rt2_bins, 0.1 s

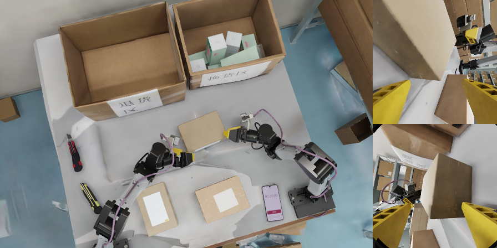R 365 -185 99, 46 85 -24, 18 -36 -92, 94. L 322 25 99, 5 -87 -49, -41 -47 78, 94. Camera 175 63 1568, 18 -5 -98, -27 -96 0

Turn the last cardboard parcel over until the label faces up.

0 127 134 128 129 128 128 0 129 122 128 128 128 128 0
